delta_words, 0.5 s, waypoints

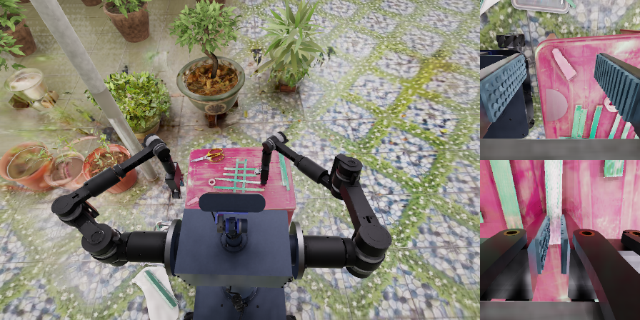R 105 1299 692, 0 100 0, 12 0 99, 10. L -328 1173 578, -1 100 0, 2 0 100, 64. Camera 1317, -2 84 55, 100 2 0

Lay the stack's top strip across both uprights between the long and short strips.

R right 0 open 15 L right 0 tipaway 0 open 2
